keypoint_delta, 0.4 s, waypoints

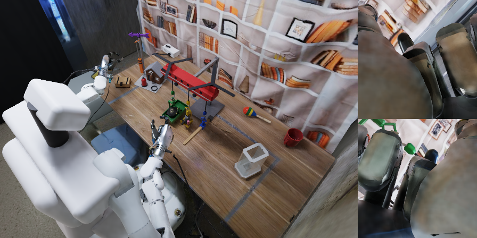R -115 949 713, -44 19 88, -88 7 -46, 31, tips -43 -141 242, -42 -181 242, -18 -139 143, 9 -133 147, 29 -139 138. L -388 938 1224, 78 14 62, -62 -2 78, 33, tips -15 153 233, -15 193 232, 1 151 133, 23 148 131, 42 154 122. Camera 1185, 0 80 60, 100 0 0

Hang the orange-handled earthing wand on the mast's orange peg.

R500500500504500502496500498t500499500r500500500 L491497493497500502503499495t500500500i500500500
